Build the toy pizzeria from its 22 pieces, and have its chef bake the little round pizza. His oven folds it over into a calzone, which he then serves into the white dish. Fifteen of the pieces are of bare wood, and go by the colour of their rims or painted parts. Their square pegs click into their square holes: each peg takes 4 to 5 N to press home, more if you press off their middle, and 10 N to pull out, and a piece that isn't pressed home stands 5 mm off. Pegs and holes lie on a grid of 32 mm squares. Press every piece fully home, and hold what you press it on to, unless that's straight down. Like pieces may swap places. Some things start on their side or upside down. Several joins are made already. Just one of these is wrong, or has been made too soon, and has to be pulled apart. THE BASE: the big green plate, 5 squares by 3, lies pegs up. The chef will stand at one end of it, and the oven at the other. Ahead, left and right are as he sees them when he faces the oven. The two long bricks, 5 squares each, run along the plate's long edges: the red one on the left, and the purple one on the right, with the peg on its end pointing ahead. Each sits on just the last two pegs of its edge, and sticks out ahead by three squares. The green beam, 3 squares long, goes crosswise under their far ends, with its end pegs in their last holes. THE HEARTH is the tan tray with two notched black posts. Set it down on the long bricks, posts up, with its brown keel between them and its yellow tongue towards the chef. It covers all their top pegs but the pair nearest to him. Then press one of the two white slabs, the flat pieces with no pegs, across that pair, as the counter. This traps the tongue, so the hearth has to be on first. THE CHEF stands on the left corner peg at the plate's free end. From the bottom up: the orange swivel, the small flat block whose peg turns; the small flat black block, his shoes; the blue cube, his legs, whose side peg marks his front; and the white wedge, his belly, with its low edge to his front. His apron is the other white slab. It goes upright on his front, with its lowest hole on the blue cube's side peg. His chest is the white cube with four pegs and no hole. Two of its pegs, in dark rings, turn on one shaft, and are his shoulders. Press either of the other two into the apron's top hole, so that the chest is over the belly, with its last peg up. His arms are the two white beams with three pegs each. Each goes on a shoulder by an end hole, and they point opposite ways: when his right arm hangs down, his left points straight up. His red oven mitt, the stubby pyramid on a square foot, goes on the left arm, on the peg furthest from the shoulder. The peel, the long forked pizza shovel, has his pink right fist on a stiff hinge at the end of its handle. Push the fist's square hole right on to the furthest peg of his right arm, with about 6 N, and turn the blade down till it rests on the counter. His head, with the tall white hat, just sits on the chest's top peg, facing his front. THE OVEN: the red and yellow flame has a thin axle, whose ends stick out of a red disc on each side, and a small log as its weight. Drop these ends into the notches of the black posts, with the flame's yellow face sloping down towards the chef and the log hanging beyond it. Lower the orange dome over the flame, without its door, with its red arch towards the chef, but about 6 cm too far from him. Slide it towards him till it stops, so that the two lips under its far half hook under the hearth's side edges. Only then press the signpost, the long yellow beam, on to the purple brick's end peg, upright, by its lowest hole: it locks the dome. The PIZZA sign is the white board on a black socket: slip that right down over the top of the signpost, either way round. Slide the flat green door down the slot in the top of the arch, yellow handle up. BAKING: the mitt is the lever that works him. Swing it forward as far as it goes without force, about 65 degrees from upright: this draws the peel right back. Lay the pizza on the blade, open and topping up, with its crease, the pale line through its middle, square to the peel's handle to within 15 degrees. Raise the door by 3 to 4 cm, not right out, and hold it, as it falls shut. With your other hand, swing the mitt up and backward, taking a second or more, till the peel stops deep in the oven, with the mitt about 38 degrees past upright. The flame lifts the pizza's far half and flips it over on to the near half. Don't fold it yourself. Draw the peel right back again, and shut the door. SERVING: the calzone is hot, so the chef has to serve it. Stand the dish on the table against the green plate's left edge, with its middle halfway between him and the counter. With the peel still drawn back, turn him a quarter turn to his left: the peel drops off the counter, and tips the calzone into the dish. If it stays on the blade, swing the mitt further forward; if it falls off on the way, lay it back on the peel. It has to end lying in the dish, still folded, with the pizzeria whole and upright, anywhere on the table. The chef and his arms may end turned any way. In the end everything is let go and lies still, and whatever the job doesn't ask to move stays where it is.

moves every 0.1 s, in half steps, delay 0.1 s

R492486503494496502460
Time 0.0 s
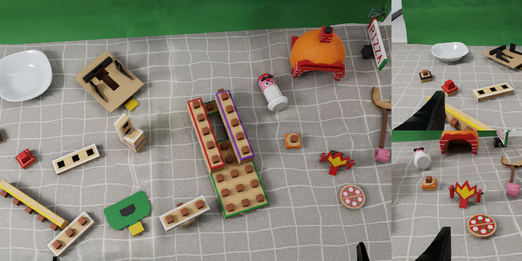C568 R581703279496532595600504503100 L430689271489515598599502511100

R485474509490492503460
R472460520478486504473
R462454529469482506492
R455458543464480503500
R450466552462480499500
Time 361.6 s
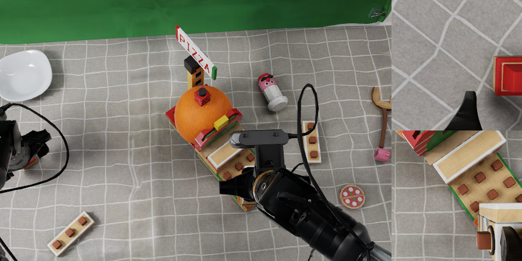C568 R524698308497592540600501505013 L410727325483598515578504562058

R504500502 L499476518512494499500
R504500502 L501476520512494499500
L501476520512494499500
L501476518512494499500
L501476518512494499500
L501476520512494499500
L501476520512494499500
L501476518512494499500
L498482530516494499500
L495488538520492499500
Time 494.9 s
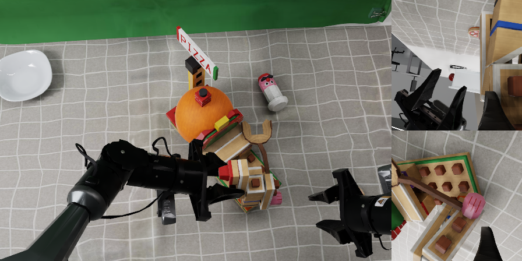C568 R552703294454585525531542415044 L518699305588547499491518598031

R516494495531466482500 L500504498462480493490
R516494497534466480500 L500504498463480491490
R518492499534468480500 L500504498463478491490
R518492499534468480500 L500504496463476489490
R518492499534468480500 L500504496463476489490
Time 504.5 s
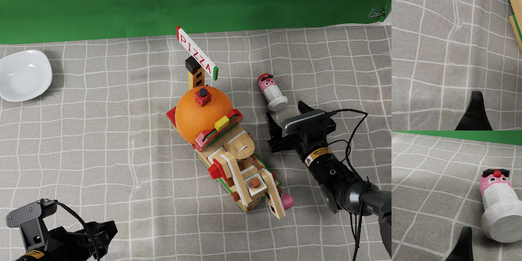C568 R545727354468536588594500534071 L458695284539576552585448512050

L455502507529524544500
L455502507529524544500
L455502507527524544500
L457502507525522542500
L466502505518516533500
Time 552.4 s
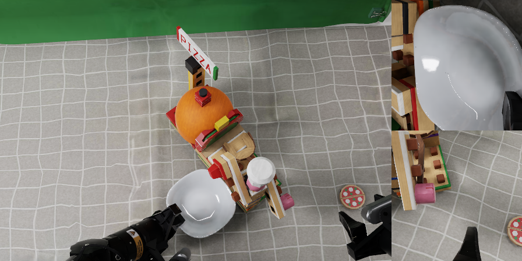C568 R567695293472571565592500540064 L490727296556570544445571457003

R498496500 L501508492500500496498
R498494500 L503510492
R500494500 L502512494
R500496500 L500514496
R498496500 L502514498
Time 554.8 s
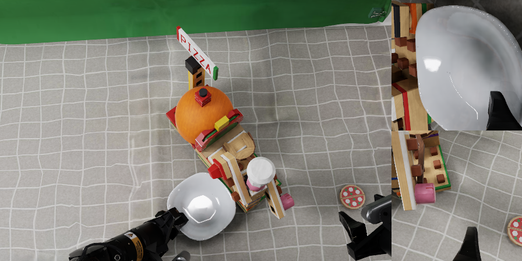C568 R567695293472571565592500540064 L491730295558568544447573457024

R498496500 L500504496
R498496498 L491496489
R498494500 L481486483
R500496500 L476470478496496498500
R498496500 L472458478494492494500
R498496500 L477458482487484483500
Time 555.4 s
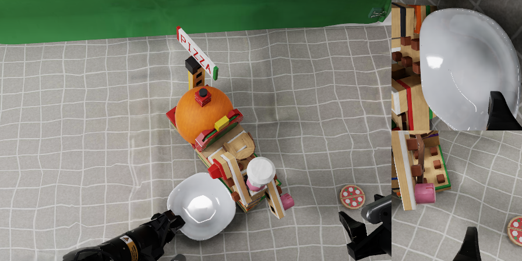C568 R567695293472571565592500540064 L488726292560567544449574455024

R498496500 L483460487482478477500
R500496500 L491460487476476470500
R500496500 L495458486474476466500
R498496500 L495460484472476466500
R498496498 L495462484472476468500
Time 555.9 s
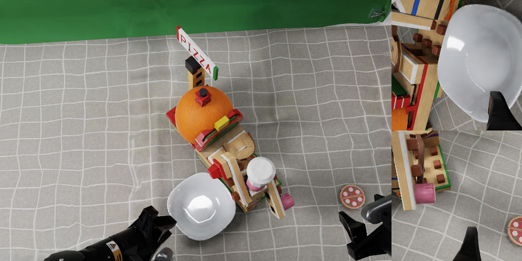C568 R567695293472571565592500540064 L486718291564562545470574440024

R498496500 L497466486470478468534
R500496500 L499468488470478470534
R498496500 L503470492468480470519
R498496500 L504470496468480470500
R498496500 L508470503468480468500
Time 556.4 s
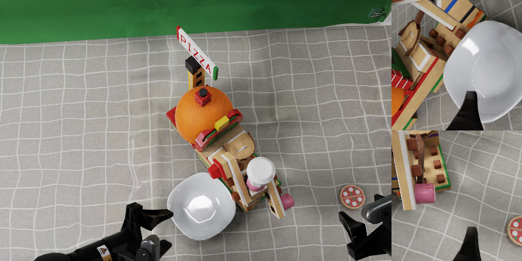C568 R567695293472571565592500540064 L486712288571556542500561420057

R500496500 L511466511470480468500
R500496500 L511464515470480468500
R498496500 L511464517468480468500
R498496500 L511468517466482467500
R498496500 L509468515466484467500
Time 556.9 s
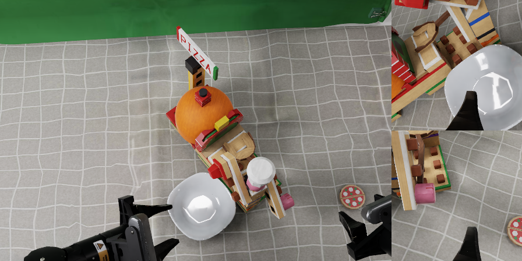C568 R567695293472571565592500540064 L488706290577548542523539411057

R500496500 L509470515466484467500
R498496500 L509468515466484467500
R498496500 L509468515464486469500
R498496500 L507466517464486467500
R500496500 L507466517464486467500
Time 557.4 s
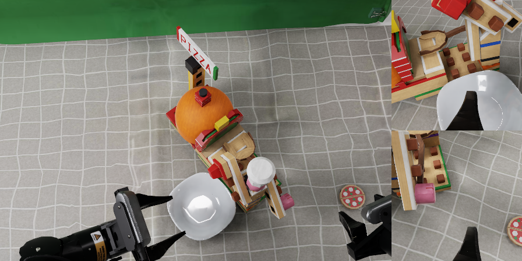C568 R567695293472571565592500540064 L489701292582541539537513408057

R500496500 L505468514464488469500
R498496500 L507468519462488469500
R498496500 L508468523462488469500
R498496500 L510470527462490469500
R500496500 L512470531462490469500
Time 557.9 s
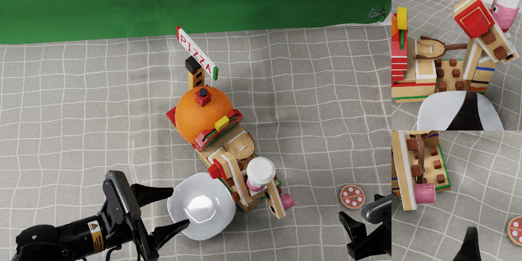C568 R567695293472571565592500540064 L491695295587533536544477413057

R500496500 L515472535460490469500
R498496500 L517476537460492471500
R498494500 L519478540460492471500
R498496500 L521480540460494471500
R498496500 L516484527473496480500
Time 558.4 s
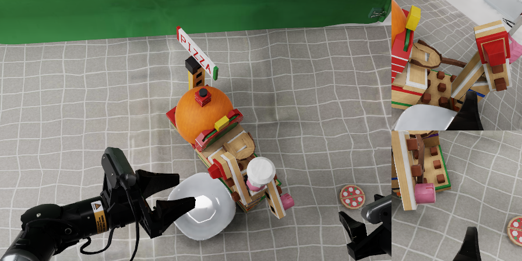C568 R567695293472571565592500540064 L494692301591526533542448426057

R498494500 L516484523477498482500
R500496500 L518486523479498482500
R500496500 L516486521479498484500
R498496500 L517488517487498489500
R498496498 L519492511492500493500
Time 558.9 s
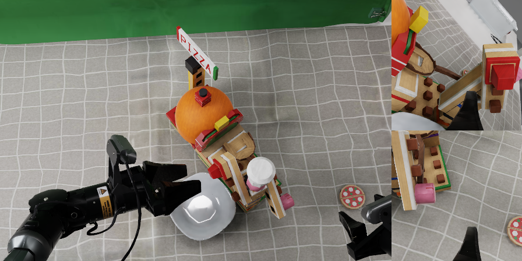C568 R567695293472571565592500540064 L497691306593521531536430438057

R498496500 L521494512
R500496500 L521494512
R500496500 L519496511498498498500
R498496500 L515496511
R498496498 L509498511
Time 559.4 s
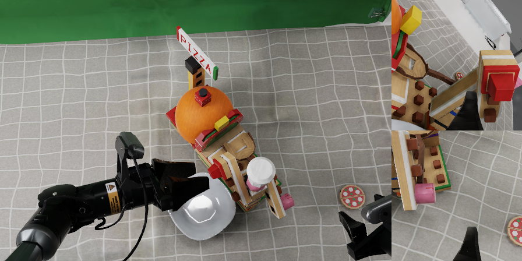C568 R567695293472571565592500540064 L501690307594519529533428440057

R498496500 L503498512
R498496500 L501500510
R498496500 L501500510
R500496500 L501500510
R500496500 L501498510
R498496500 L501498510
R498496498 L501498508
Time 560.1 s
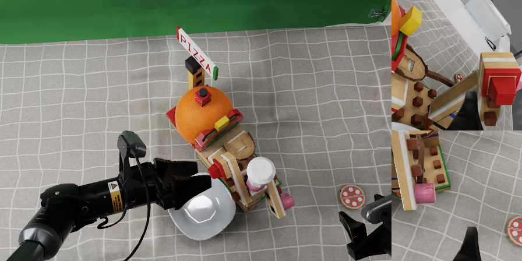C568 R567695293472571565592500540064 L501690307594519530534428440057

R498496500 L502498506
R498496500 L502500504
R500496500 L502500504
R500496500
R498496500
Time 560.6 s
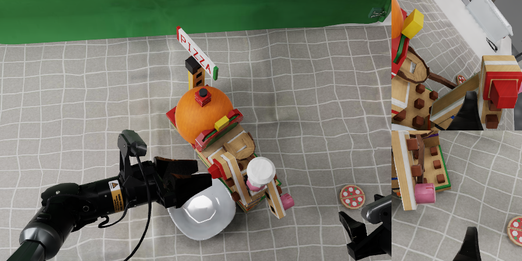C568 R567695293472571565592500540064 L501690308593519531535428440057

R498496500
R498496500 L512502505
R500496500 L525504510500500498500
R500496500 L531506512
R498496500 L531504512
R498496498 L523502510
R498496500 L520502507502502500500
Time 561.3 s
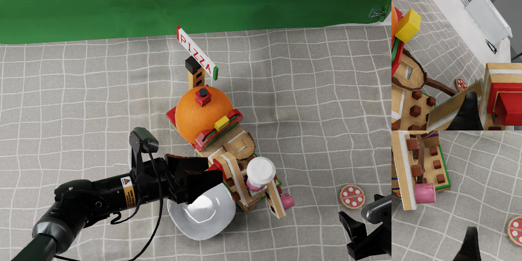C568 R567695293472571565592500540064 L506691310593519531534427441057

R500496500 L516502507
R498496500 L516504507
R498496500 L516502505
R498496500 L514502505
R500496500 L512502505
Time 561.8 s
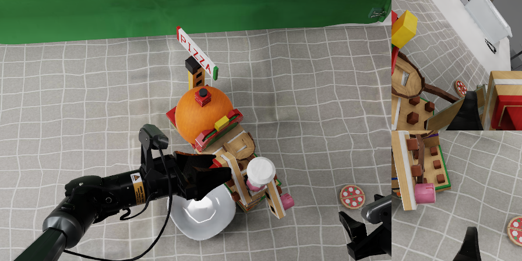C568 R567695293472571565592500540064 L510692311594518530533427441057

R500496500 L510500505
R498496500 L506500502
R498496498
R498496500 L502500500502500500461
R498496500 L500500500502500500461
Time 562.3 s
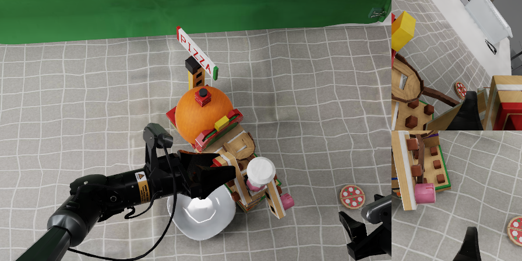C568 R567695293472571565592500540064 L511692312594518530533426441050

R498496500 L500500500502500500476
R500496500 L500500500502500500488
R500496500 L500500500502500500488
R498496500 L500500500502500500488
R498496498
R498494500
R500496500
R498496500
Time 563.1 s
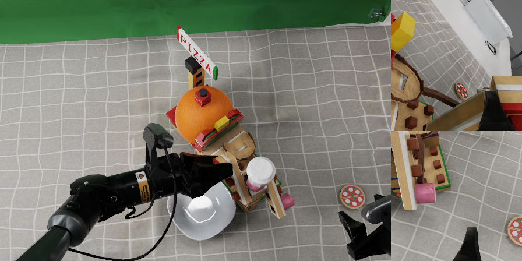C568 R567695293472571565592500540064 L511692312594518530533427441031

R498496500
R498496500
R500496500
R500496500
R498496500
R498496500
R498496500
R500496500
R500496500
R498496500 L498504500494498498490
R498496498 L496506500488494493490
R498496500 L492510501481488489490
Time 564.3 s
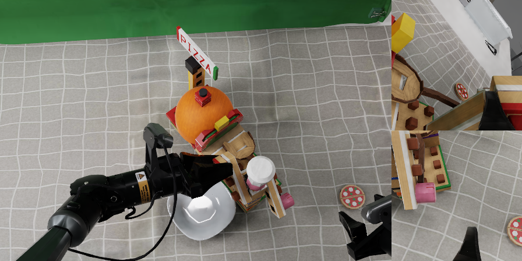C568 R567695293472571565592500540064 L511692312593518531533426442031

R498496500 L490514501475484484490
R498496500 L490516501471482482490
R500496500 L490516499471482482490
R500496500 L494510500481488489490
R498496500 L496508500485492491490
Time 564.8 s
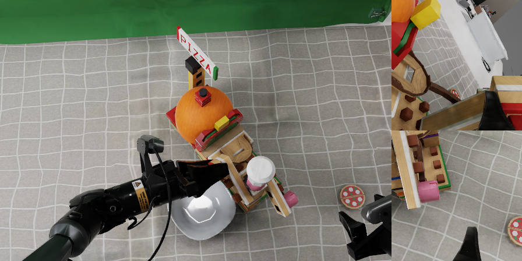C568 R567695293472571565592500540064 L509695312591513539531414459031

R498496498 L496508498487494491490
R498496500 L496506498488496493490
R500496500 L498504498492498495490
R500496500
R498496500
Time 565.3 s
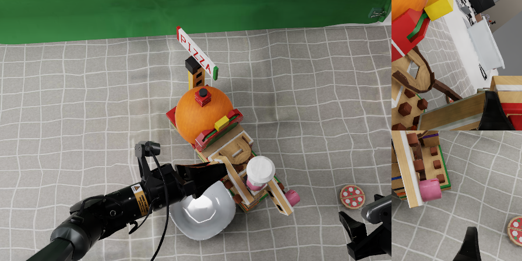C568 R567695293472571565592500540064 L509695312590513541529412463031

R498496498
R498496500
R498496500
R498496500
R500496500
R500496500
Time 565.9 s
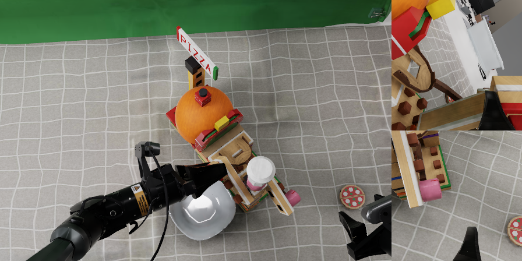C568 R567695293472571565592500540064 L509696312590513541529411465031

R498496500
R498496498
R498496500
R506496502494506502500
R514498507490514501500
R527498514482524503500
R539500519476530502500
R547504521472536502500
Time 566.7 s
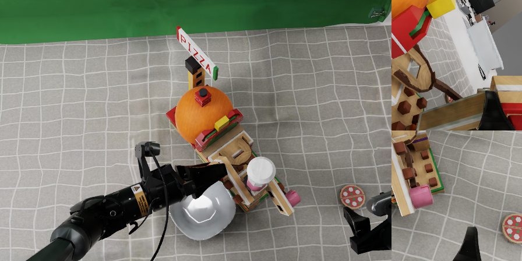C568 R570694295477574563595504530064 L509696311590513541528411465031

R553504522470540500500
R559504522472544498500
R563502523474546496500
R565500523478548494500
R567500523482548495500
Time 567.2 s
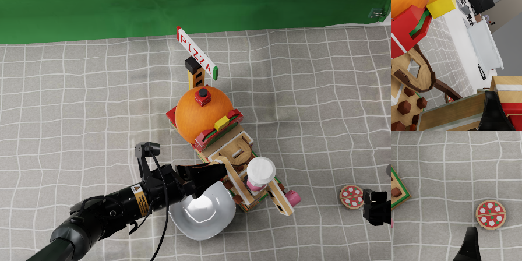C568 R581694301495584553600506499064 L509696311590513541528411465031

R558506524482550497500
R552510524482550497500
R532526524482548503500
R516538523480546505500
R493556520477544508500
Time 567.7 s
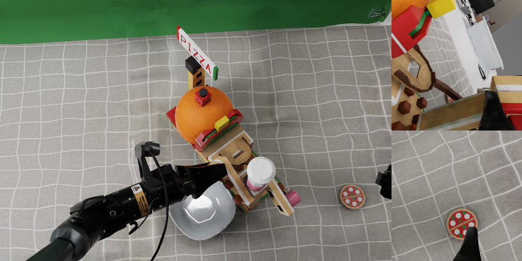C568 R589699306510590541594505465064 L509696311590513541528411465031

R477566514477542512500
R481550509483530509500
R476550504483528507500
R470554502482528505500
R472552502484526505500
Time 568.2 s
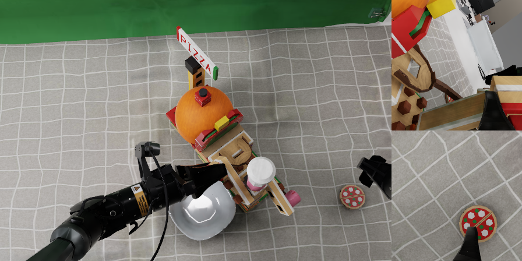C568 R584711308511596526582506444064 L509696311590513541528411465031

R476548498486524503500
R480542497488520501500
R482538499488518499500
R486532499490516499500
R490522499492512499500
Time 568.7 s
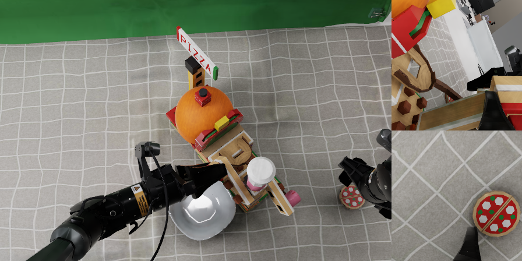C568 R579720307511598515573502432064 L509696311590513541528411465031

R496518504496506498500
R500516506
R500518506
R502518502498502498500
R504522500
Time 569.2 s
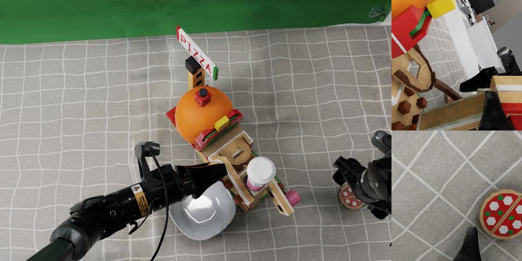C568 R577723308511598514571502429064 L509696311590513541528411465031

R504522498496502496500
R504516496
R504510496
R504506496
R504506496
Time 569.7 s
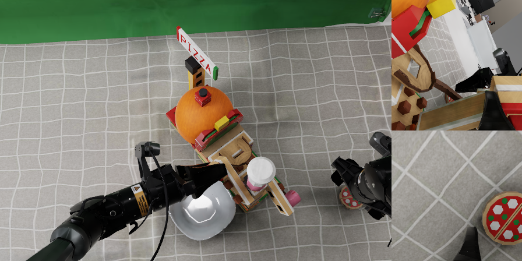C568 R577725308511598514570502428064 L509696311590513541528411465031

R504506496
R504506496
R504506496
R504506496
R504504496
R504502496
R502502496
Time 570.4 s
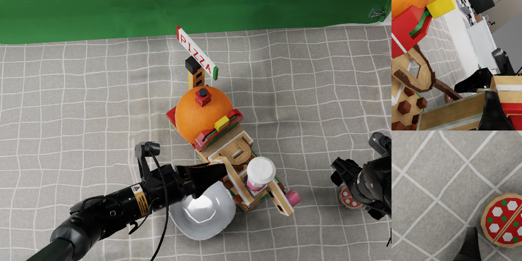C568 R578726308512598513570501429064 L509696311590513541528411465031

R502500496
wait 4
R502512498
R504522500
R502522500
R502520504
R502518506
